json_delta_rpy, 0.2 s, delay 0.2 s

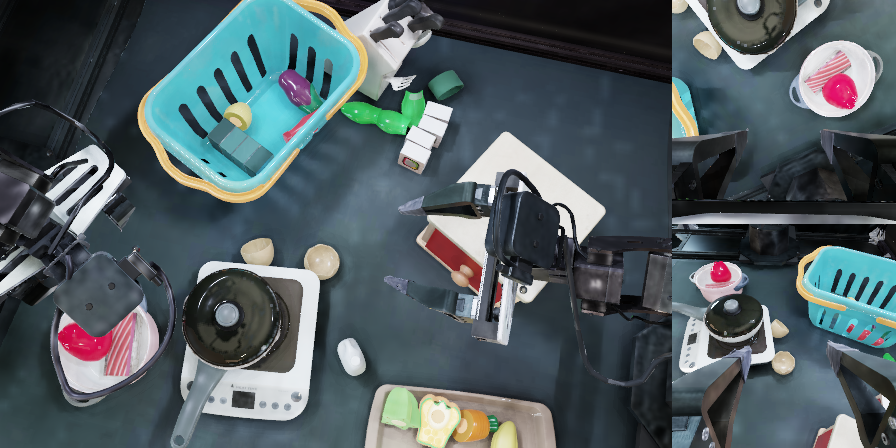R 37 -56 202, 0 93 -38, 100 2 5, 62. L -36 238 191, -1 1 -100, -89 47 1, 61. Camera -102 -25 706, 27 7 -96, 24 -97 0

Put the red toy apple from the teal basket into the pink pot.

{"left": {"position": {"x": 0.0, "y": 0.4, "z": -0.3}, "rotation": {"roll": 0.0, "pitch": 0.0, "yaw": -0.1}, "grip": 1.00}}
